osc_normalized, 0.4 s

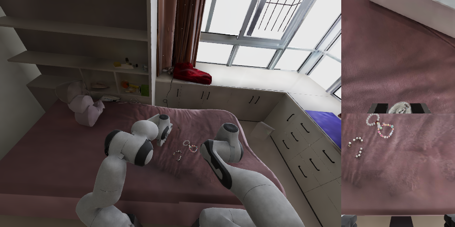R 337 -280 356, 4 2 -100, -1 -100 -2, 78. L 586 44 132, 0 -2 -100, 91 -40 1, 20. Camera -111 -7 1148, 71 1 -71, 4 -100 3

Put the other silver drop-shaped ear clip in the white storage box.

[0.000, 0.000, 0.000, 0.000, 0.000, 0.000, -0.99, 0.270, 0.201, 0.117, 0.002, 0.008, -0.163, 0.55]
